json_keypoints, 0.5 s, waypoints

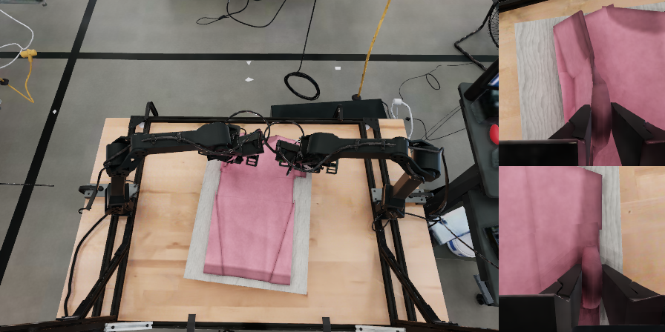R 127 -171 124, 33 -6 -94, -15 -99 1, 12. L 142 76 176, 43 -4 -90, -21 -98 -6, 12. Camera -293 11 1046, 41 1 -91, 1 -100 0
{"right": {"points": [87.1, -164.0, 236.7, 129.2, -155.2, 123.6, 124.4, -186.5, 123.8]}, "left": {"points": [90.7, 80.2, 283.7, 139.1, 60.1, 174.6, 145.8, 91.4, 176.5]}}

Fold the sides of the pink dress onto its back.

{"right": {"points": [80.9, -152.5, 267.6, 128.9, -151.0, 157.2, 126.4, -170.8, 157.6]}, "left": {"points": [96.2, 84.3, 288.4, 139.9, 50.4, 179.0, 154.5, 98.0, 181.5]}}
